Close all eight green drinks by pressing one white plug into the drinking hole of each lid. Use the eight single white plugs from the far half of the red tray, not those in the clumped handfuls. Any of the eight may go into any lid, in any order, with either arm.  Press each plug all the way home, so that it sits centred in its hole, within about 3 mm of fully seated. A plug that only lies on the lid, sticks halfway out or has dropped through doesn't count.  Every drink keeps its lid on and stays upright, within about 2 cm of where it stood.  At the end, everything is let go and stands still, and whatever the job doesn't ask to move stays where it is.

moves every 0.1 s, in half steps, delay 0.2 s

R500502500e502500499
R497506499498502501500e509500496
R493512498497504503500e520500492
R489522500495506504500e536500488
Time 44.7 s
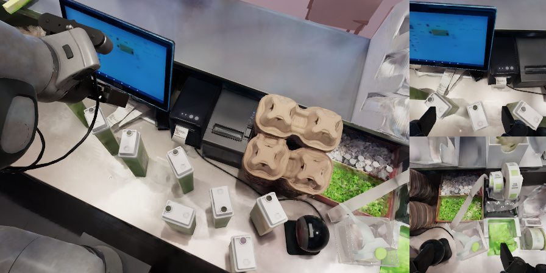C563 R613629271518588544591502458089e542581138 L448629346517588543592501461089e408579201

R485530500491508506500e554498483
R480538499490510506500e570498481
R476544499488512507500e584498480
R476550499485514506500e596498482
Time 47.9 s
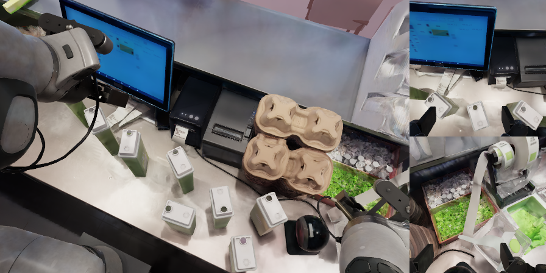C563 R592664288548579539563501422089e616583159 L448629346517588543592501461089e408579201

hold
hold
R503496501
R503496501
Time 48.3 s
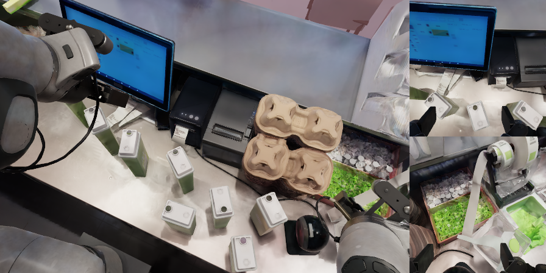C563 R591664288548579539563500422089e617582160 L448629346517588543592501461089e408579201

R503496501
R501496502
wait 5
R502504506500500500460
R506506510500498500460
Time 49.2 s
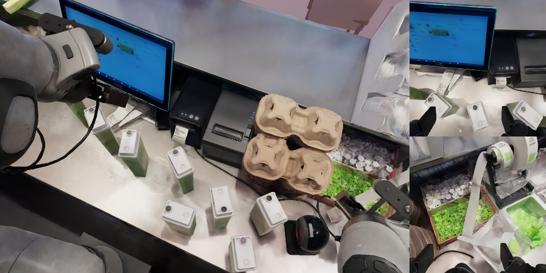C563 R592664288548579539563500422089e617582160 L448629346517588543592501461089e408579201

R513514523500496500460
R518520534500494500460
R523532553500490500463
R527540569502486499472
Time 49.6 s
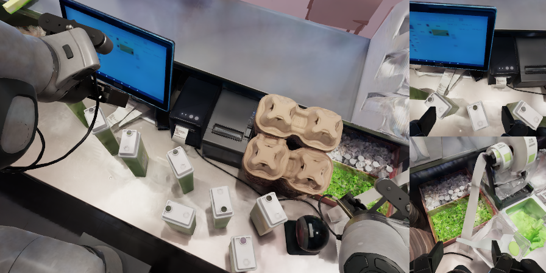C563 R594665289549578539563499422059e617582162 L448629346517588543592501461089e408579201

R536554587502480499481
R541564600503476497491
R542578612504468494500
R543586621508464493500
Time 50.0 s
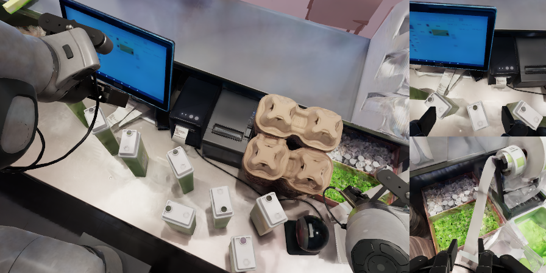C563 R600671299546577543568500427031e618579170 L448629346517588543592501461089e408579201

R538586618508462493500
R533582612509464494500
R526574606507468497500
R520568600506470500500
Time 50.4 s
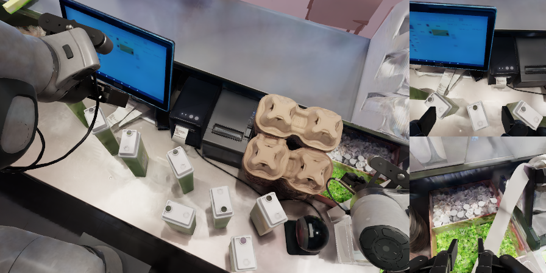C563 R607684315542573554580499440032e622576186 L448629346517588543592501461089e408579201

R514562589503474503500
R506556581502476506500
R500550571503480507500
R495548564501480508500
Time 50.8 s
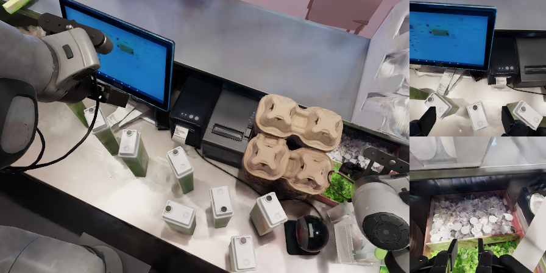C563 R613693329539571559586496449032e626580201 L448629346517588543592501461089e408579201

R491546555500482511500
R489544549500482511500
R487540544500486511500
R486538540500486511500
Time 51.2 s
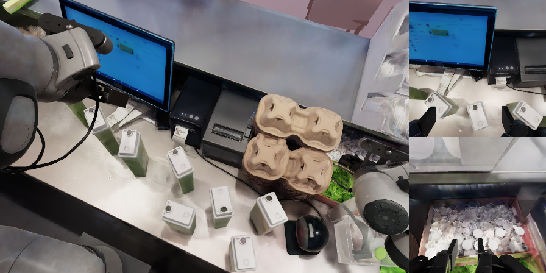C563 R617699337536571561588495453032e630586209 L448629346517588543592501461089e408579201

R482534535502490510500
R481530533502492510500
R479528528502494510500
R482526524501494508500
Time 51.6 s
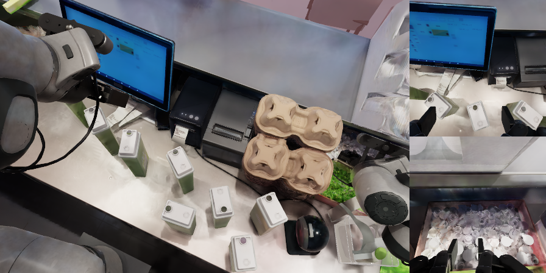C563 R618702341535571561589496454032e632590212 L448629346517588543592501461089e408579201

R483524522501494508500
R484522519500496506500
R485522517500496506500
R484520515500494506500
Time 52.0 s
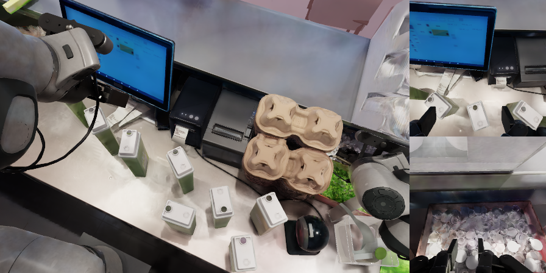C563 R618704344534571562589498454032e633593214 L448629346517588543592501461089e408579201

R485520512500494506500
R485518510500494504500
R482516509500494504500
R481514505500494504500
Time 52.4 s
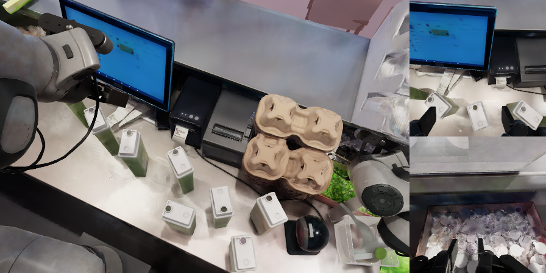C563 R619705346534571562589498454032e634595216 L448629346517588543592501461089e408579201

R481512505500494504500
R482512503500494504500
R484512502500496504500
R486510501500496504500
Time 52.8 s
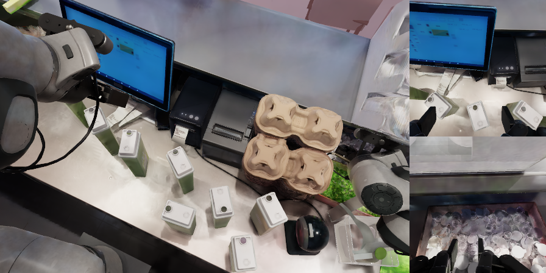C563 R618706347533571562589498454032e635596216 L448629346517588543592501461089e408579201

R487508501
R494504500
hold
hold
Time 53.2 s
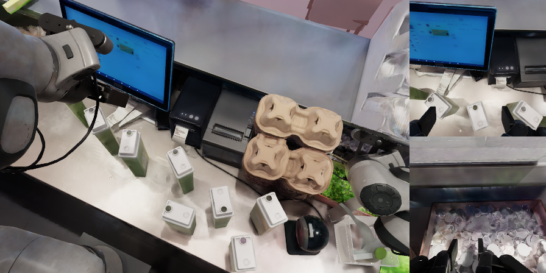C563 R616707347531572562590499455032e635598216 L448629346517588543592501461089e408579201

R502496499
R502496499
R501496497
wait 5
R501498497
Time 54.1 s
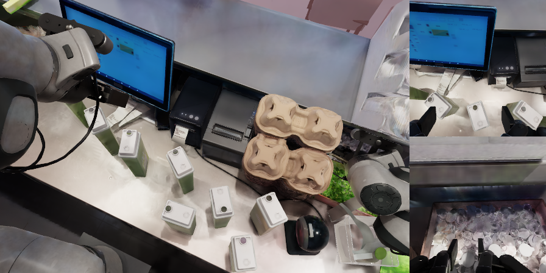C563 R616707347531572562590500456032e636598216 L448629346517588543592501461089e408579201

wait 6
R499502496
R496506495
R496508495
R495510493
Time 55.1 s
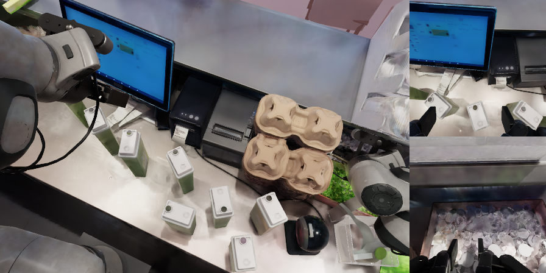C563 R616707347531572562590500456032e636598216 L448629346517588543592501461089e408579201

R496510495
R498510494
R499510496
R499510496
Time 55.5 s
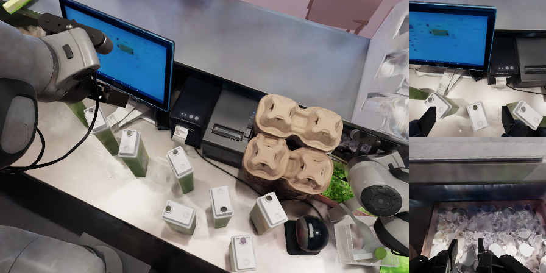C563 R616708347531572563590499457032e636598216 L448629346517588543592501461089e408579201

R499508496
R497508497
R497506499
hold
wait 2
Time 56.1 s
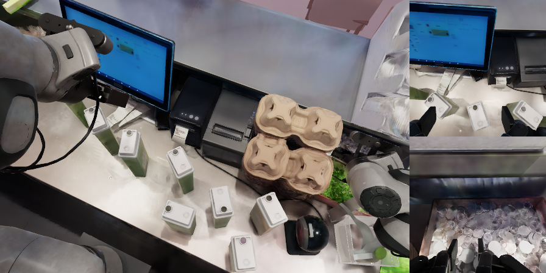C563 R616709346531572562590499456032e636598216 L448629346517588543592501461089e408579201

hold
R503504507
R505508513
R506510515
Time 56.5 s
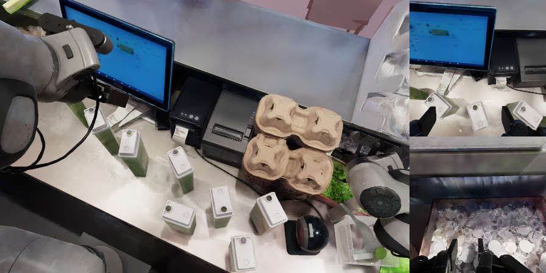C563 R616709346531572562590500456032e636599216 L448629346517588543592501461089e408579201

R507510517
R507512517
R504514516
R503514514
R503514514
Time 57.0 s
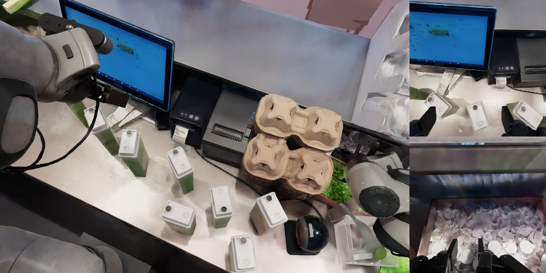C563 R616710346531572562590499456032e636599217 L448629346517588543592501461089e408579201

R502510510
R500508506
R499504503
R497504499
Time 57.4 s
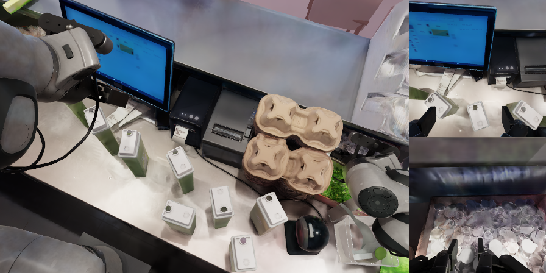C563 R616711346531572562590500456032e636600217 L448629346517588543592501461089e408579201

R495504493
R494504490
R496504491
R499502492
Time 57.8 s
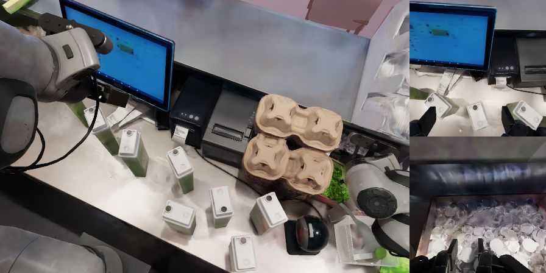C563 R615711346531572562590500456032e636600217 L448629346517588543592501461089e408579201

R504502494
R505500496
R505500496500502500469
R505500496500502500469
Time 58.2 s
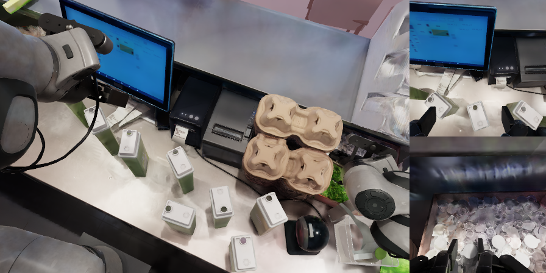C563 R614712346530572562590500456032e636600217 L448629346517588543592501461089e408579201

R505500496500502500472
R503500497501500502481
R501500497501500502483
R497500499501500502483
